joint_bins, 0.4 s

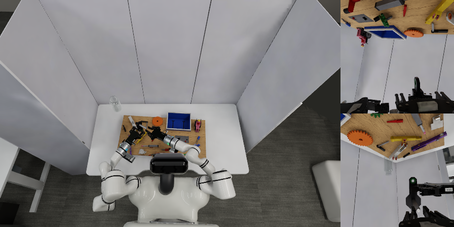R joints 13 121 -121 -108 -144 -33 344, 364 122 349, 54 81 -23, -83 56 2, 21. L joints 14 -114 91 82 52 49 -257, 399 182 296, 83 -56 -3, 54 81 -22, 7. Camera -162 13 1510, 48 -2 -87, -1 -100 2

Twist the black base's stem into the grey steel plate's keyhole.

136 140 132 141 121 128 129 89 128 128 128 128 128 128 128 0
